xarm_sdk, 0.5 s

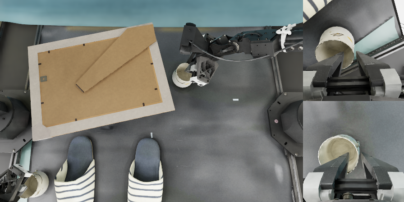R 180 -110 55, 12 46 -88, 98 -21 2, 21. L -212 370 62, -1 4 -100, -87 50 2, 21. Camera -128 -2 681, 29 2 -96, 1 -100 -1
right.set_servo_cartesian([179.6, -109.9, 55.2, 178.5, -28.7, 78.7])
right.set_gripper_position(279)
left.set_servo_cartesian([-211.8, 370.3, 61.9, 178.6, 1.7, -120.0])
left.set_gripper_position(279)

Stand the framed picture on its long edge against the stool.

right.set_servo_cartesian([181.2, -100.2, 107.4, 159.9, -34.1, 98.6])
right.set_gripper_position(293)
left.set_servo_cartesian([-200.6, 343.5, 115.0, 190.1, 1.9, -119.4])
left.set_gripper_position(350)
